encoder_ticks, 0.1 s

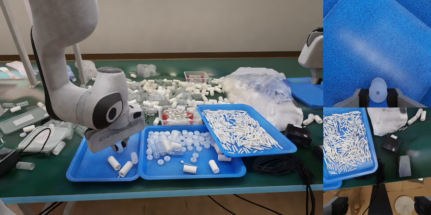R joints 1 -38 0 -159 0 120 46, 324 -391 302, -3 0 -100, 0 -100 0, 78. L joints -51 20 12 -156 -24 175 -14, 325 203 32, 3 3 -100, 70 -71 0, 21. Camera -168 14 498, 85 7 -52, 8 -100 0
2061,1616,2053,236,2050,3409,2571,78,1470,2271,2188,271,1771,4042,1884,21

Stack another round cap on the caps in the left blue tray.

2061,1616,2053,236,2050,3409,2571,78,1470,2271,2188,271,1771,4042,1884,35
